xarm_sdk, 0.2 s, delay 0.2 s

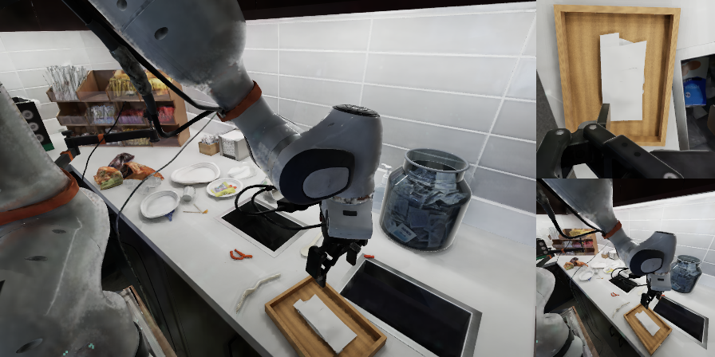R 398 -161 133, 2 0 -100, 99 -14 2, 88. Camera 35 -351 579, 59 64 -49, 72 -69 -2
arm.set_servo_cartesian([397.7, -160.5, 132.6, 179.1, 0.1, 81.9])
arm.set_gripper_position(850)

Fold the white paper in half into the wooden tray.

arm.set_servo_cartesian([392.9, -157.7, 136.9, 179.8, -0.1, 81.8])
arm.set_gripper_position(847)
